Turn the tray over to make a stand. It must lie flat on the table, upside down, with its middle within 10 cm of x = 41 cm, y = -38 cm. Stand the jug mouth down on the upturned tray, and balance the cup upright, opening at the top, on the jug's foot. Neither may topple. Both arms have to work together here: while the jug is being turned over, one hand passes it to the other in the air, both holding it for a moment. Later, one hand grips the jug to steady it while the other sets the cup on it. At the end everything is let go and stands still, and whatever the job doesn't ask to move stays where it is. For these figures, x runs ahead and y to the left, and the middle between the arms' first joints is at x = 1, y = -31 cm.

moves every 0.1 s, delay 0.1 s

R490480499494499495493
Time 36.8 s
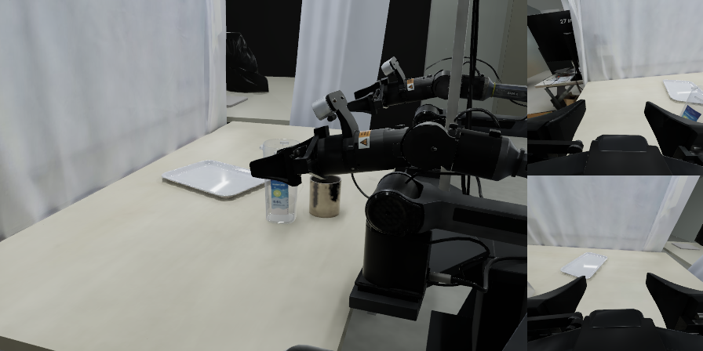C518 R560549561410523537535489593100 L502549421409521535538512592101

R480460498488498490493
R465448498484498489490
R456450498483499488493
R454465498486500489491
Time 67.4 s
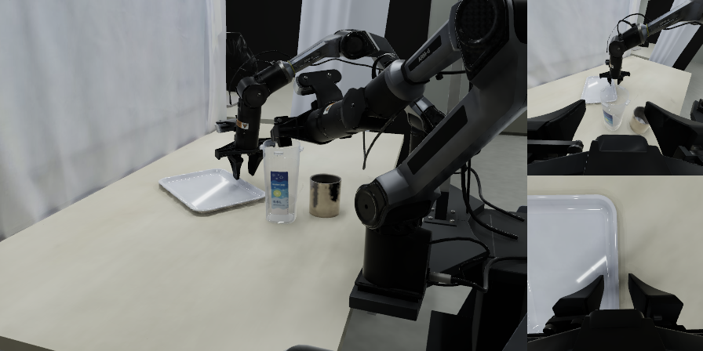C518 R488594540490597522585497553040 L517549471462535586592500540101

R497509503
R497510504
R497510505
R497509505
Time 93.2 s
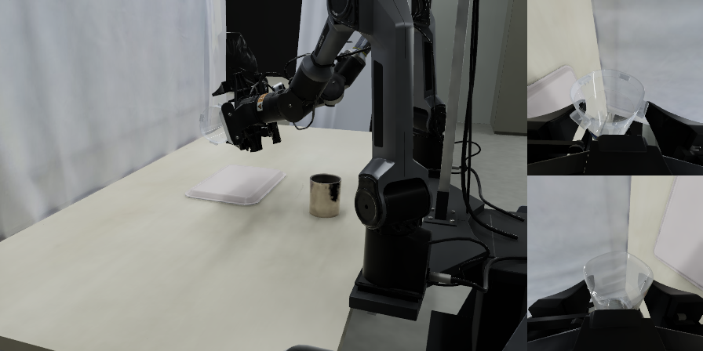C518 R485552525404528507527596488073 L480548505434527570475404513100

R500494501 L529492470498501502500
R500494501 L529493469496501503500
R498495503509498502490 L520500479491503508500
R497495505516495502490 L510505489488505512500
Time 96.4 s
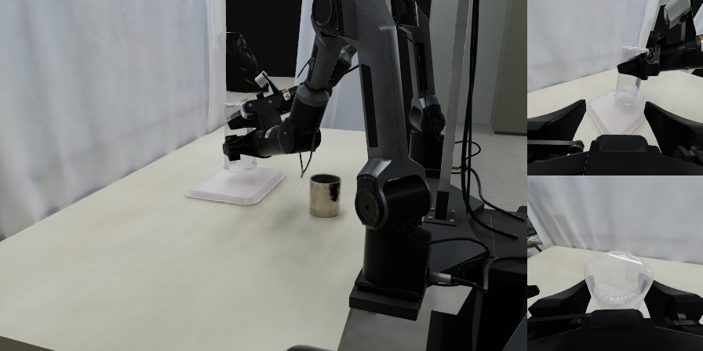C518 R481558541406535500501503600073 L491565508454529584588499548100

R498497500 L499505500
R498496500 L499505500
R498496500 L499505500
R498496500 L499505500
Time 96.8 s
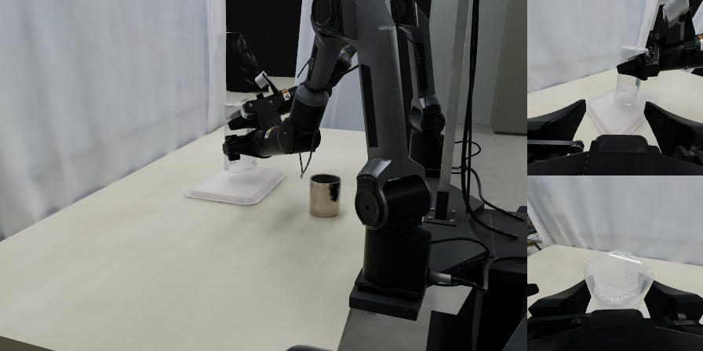C518 R481558541406535500500502600073 L491565508455529584588500548100

R499496500 L499505500
R499496500 L499504500
R499497499 L500502500
R499497500
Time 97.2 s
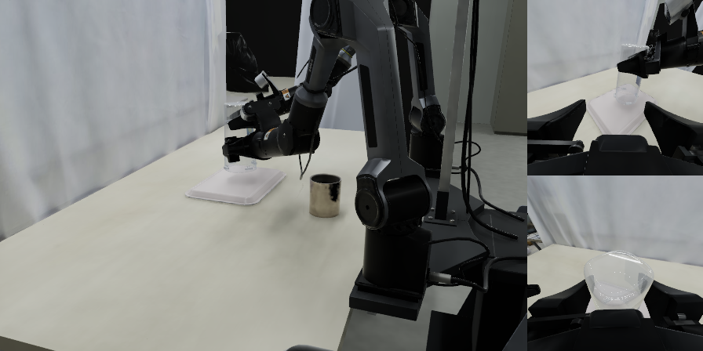C518 R481558541406535500500501600073 L491566508455530584588500547100

R499497500
R499497500
R499497500
R499497500
R499497500
R499497499
R499497500
R499497500
R499498499
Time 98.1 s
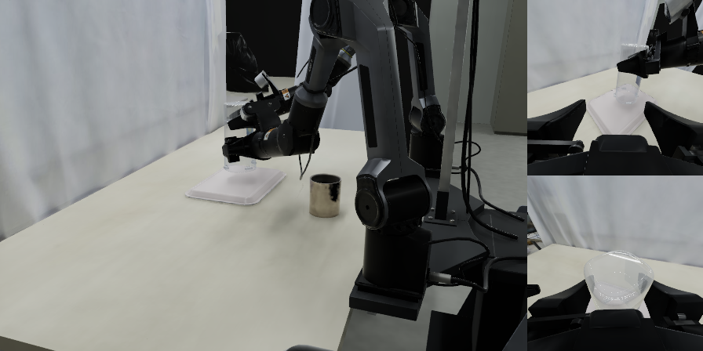C518 R481558541406535500500500600073 L491566508455530584588500547100

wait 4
R500502500
R500505500
R500506500
R500508499
R501509500
R501509500
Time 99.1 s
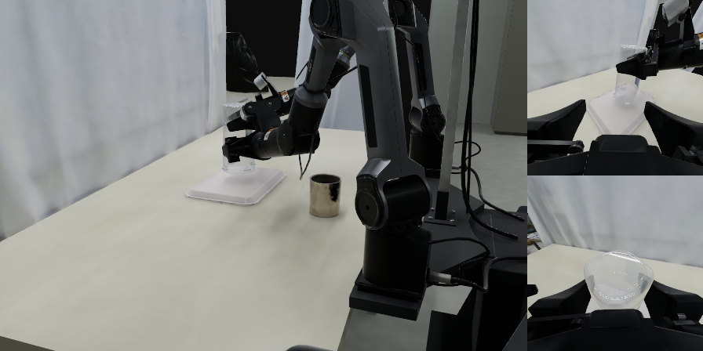C518 R480559541406534500500500600073 L491566508455530584588500547100

R502510500
R503511500
R503511500
R503511500
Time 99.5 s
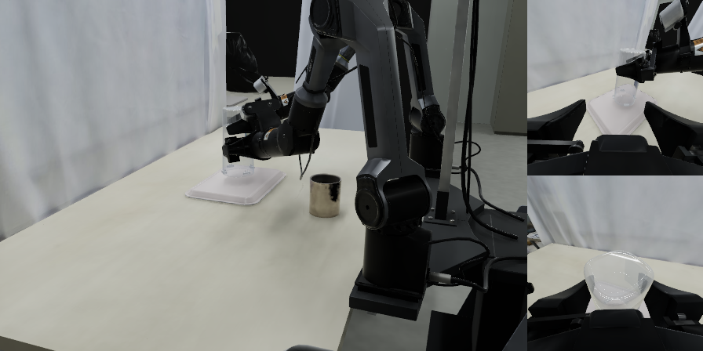C518 R480562541406534500500500600073 L491566508455530584588500547100

R503511499
R503510499
R503511500
R503512500
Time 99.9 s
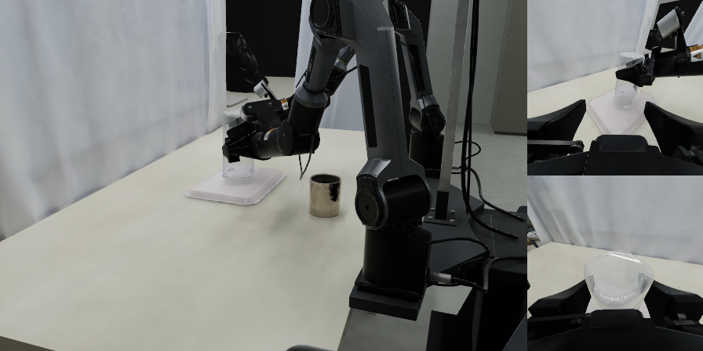C518 R480564541406534500500500600073 L491566508455530584588500547100

R503511500
R503511500
R503512500
R504514500
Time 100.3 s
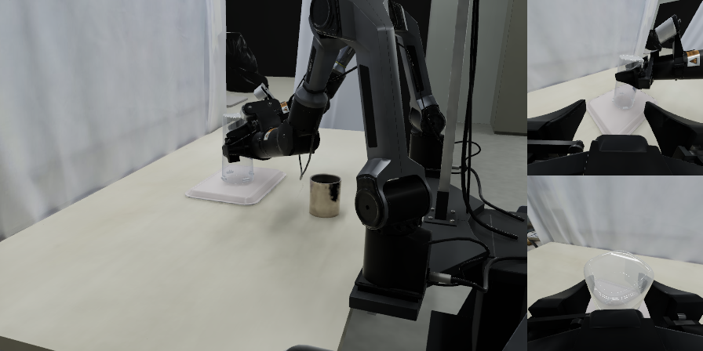C518 R479565541405532500500500600073 L491566508455530584588500547100

R504516500
R505519499499500497490
R506521499499500496490
R507524500499500495490
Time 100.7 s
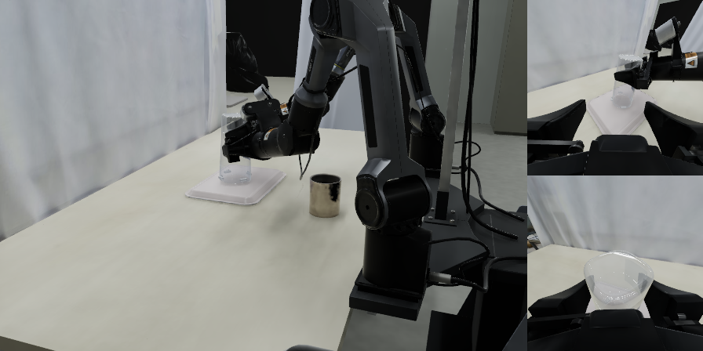C518 R479565541404529500500500600073 L491566508455530584588500547100

R500500500500500500490
hold
R501503500
R501503500
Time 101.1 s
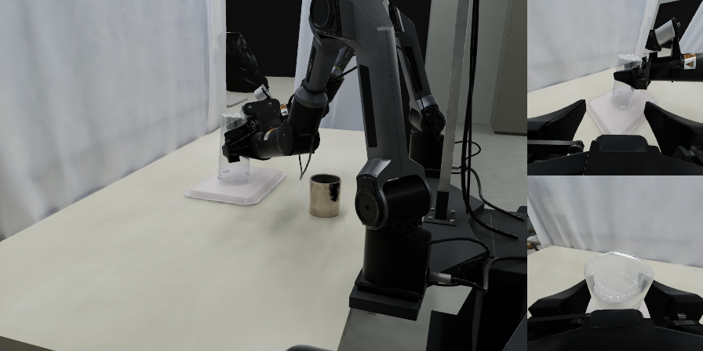C518 R478565541404528500500500600073 L491566508455530584588500547100

R501503499500500499528
R501503499500500499528
R502503500500500499520
R503505500
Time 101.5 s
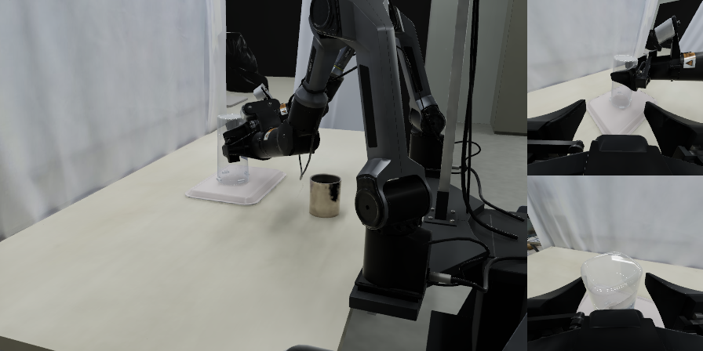C518 R478564541404527500500500600098 L491566508455530584588500547100

R503507500
R503507500
R503506500
R518505500
R533503500
R536503500
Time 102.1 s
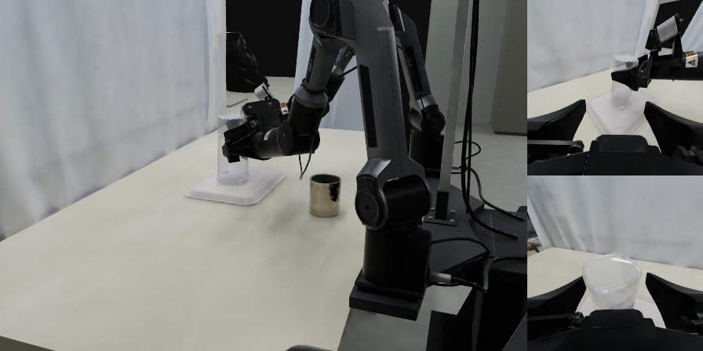C518 R480563541403526500500500600099 L491566508455530584588500547100

R539504500499500496500
R543503499499499495500
R544504499499499494500
R545505495499498492500
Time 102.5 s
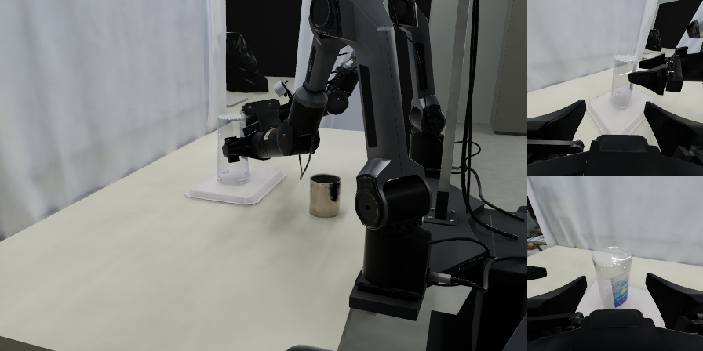C518 R491561542404527500500500600099 L491566508455530584588500547100

R546507490499497490500
R548511487500496488500
R538514488500496489500
R536516485500495487500
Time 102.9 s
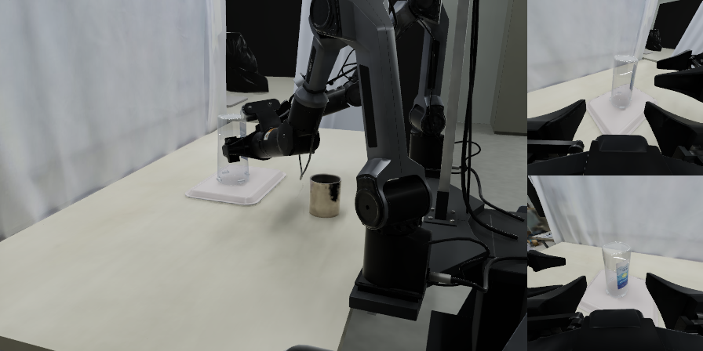C518 R504558539405531497497500600099 L491566508455530584588500547100

R539516480500493485500
R544518475501492483500
R535519482501494486500
R533520480502492485500
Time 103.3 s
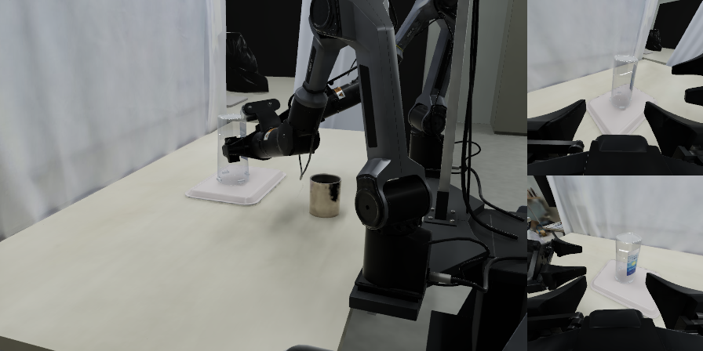C518 R514558532409539490490500599099 L491566508455530584588500547100

R534520476502490484500
R536521473503489484500
R533522475503489484500
R529522477503489485500
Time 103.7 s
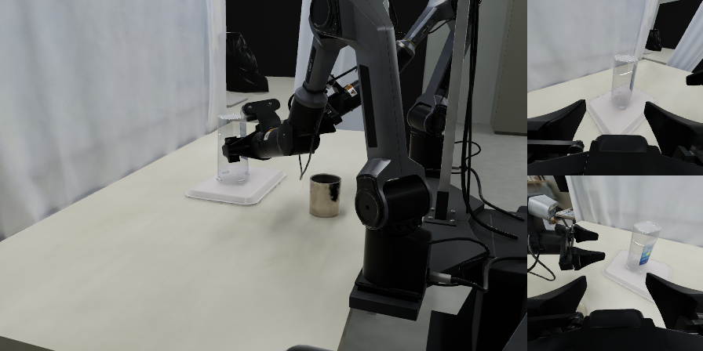C518 R522560524415549482479500598099 L491566508455530584588500547100

R526521479502490486500
R525518478503489487500
R525517472504487487500
R526517470505486487500
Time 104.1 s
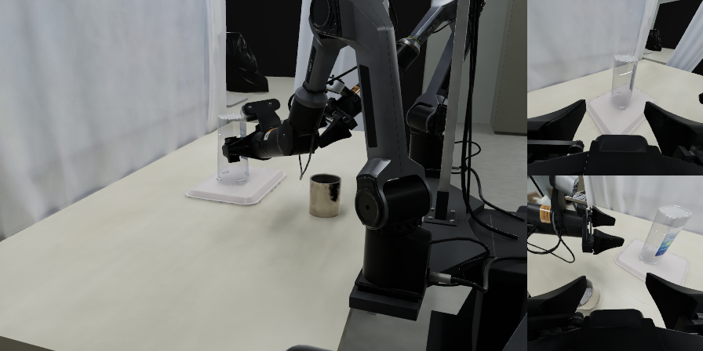C518 R528564516424558473467501594099 L491566508455530584588500547100

R525517472505487488500
R522517477505489490500
R518516482504491491500
R515516487504493491500
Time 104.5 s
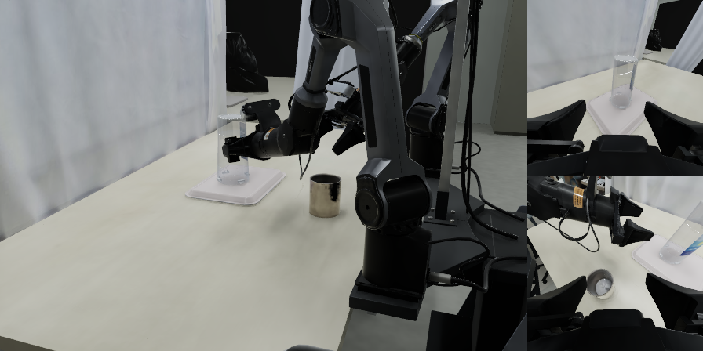C518 R534565506433564464454502589099 L491566508455530584588500547100

R514517491504494492500
R513517494504495492500
R511516496504496493500
R510515497505496493500
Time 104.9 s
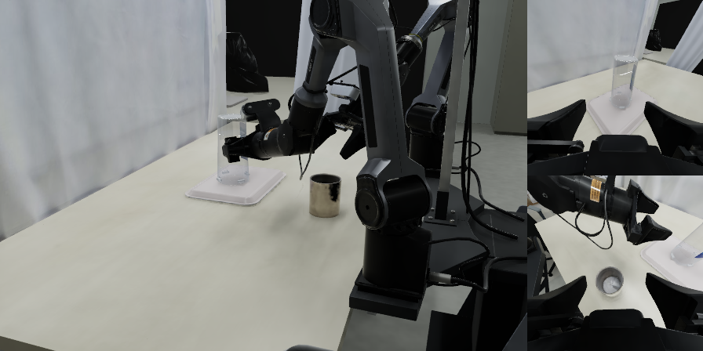C518 R536566501437566460448502586099 L491566508455530584588500547100

R510515497505496493500
R510515498505496493500
R510515500504497493500
R508514503504499494500
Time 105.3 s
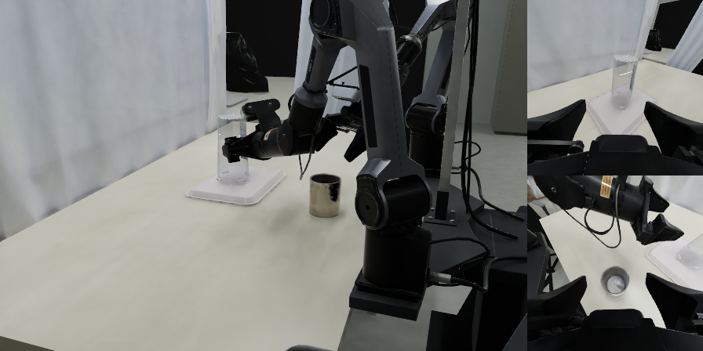C518 R538567498440568458445502583099 L491566508455530584588500547100

R507513505504499494500
R506513506504500494500
R506513506504499494500
R506513506504499494500
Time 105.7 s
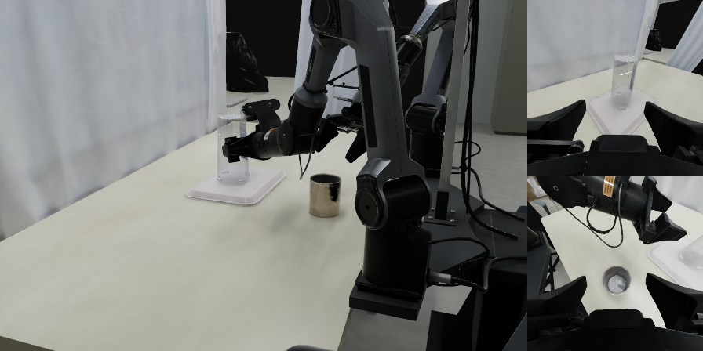C518 R538567497440569458445502583099 L491566508455530584588500547100

R505511505503499495500
R504507504502499496500
R503505502
R502503502
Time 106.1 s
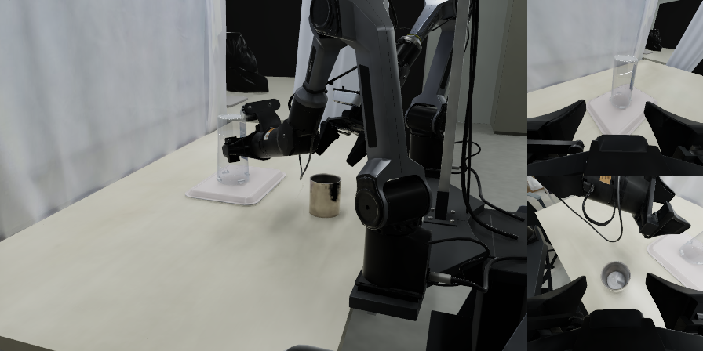C518 R539569498442571461445501583099 L491566508455530584588500547100

R502503501
R501502501
hold
hold
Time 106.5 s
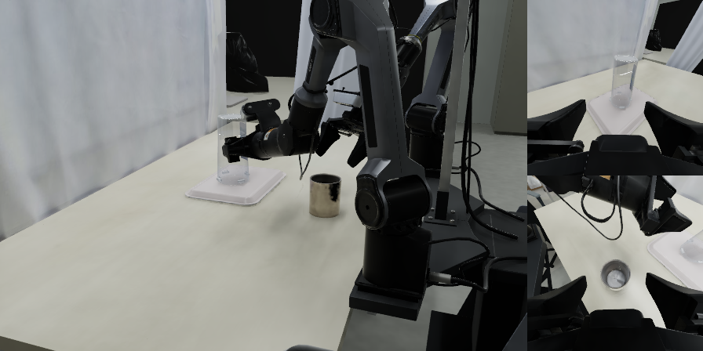C518 R539570499443572461445501583099 L491566508455530584588500547100

hold
R500500500500500500500 L497507513
L495514526500502500500
L494516532
R497508496 L494515536501503501500
R493516492500499500500 L495515538501503501500
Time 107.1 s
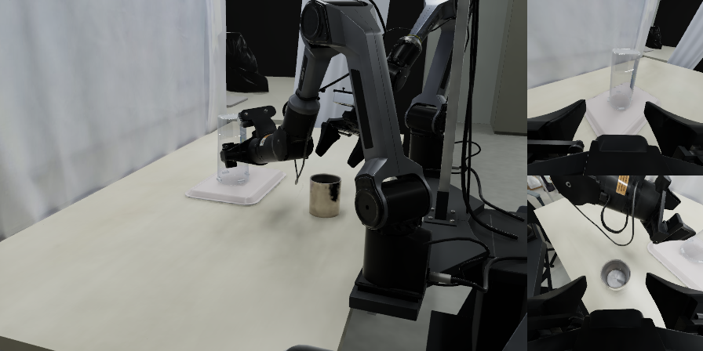C518 R540571499443572461445501583099 L489572515456531584589500546100

R491517489 L495514536
R488518489499501503500 L493514537500502501500
R486520490500502504500 L490514538
R487517493500502504500 L491512531
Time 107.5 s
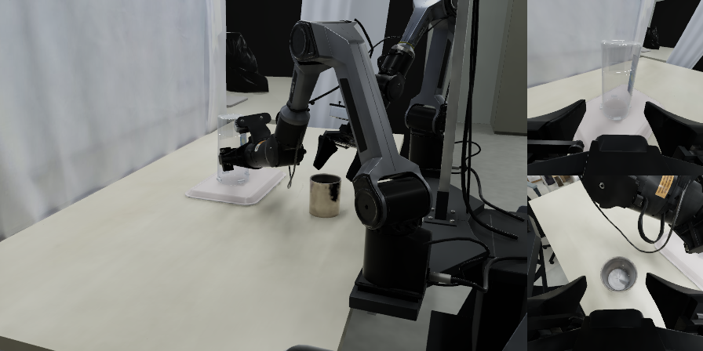C518 R538578496445574461443502582099 L487577527458529586590500544100

R486518493499501504500 L489511531
R486521493499501503500 L486511534
R489515493498501503500 L489508527
R491510495498501503500 L491507521
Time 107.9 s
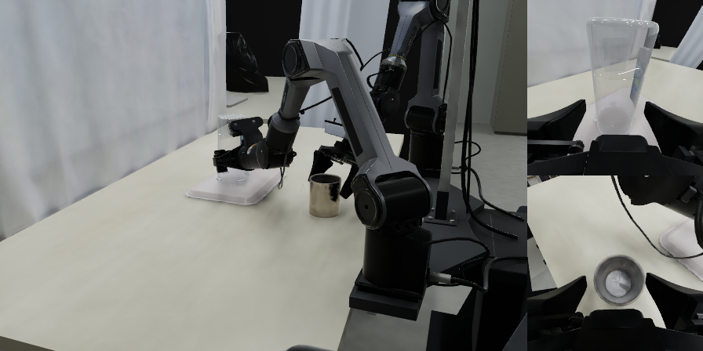C518 R535587494445575463444500583099 L482582537458529586590500544100

R493508496498500503500 L493506519
R494504497498500503500 L495503514
R495499497498500503500 L498501508
R496497499498500503460 L500499504499501500460
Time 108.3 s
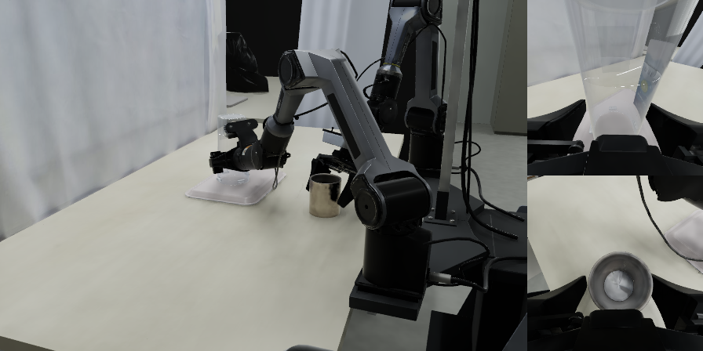C518 R534591493444574463444500583099 L480584542458530586590500544100

R496496499499501502460 L501499503499501500460
R497497499499501502461 L501498502499501500471
R497497500499501502476 L500498502499501500481
R497497500499501502476 L500499502499501500481
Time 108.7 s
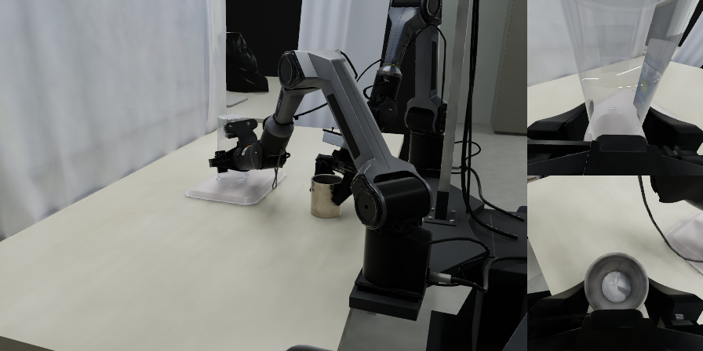C518 R534591493444574462444500583070 L480584543458530586590500544075

R497497500499501502476 L501499502499500500481
R497484500 L501498502
R497471500 L501499502
R497459504498501502490 L501499502
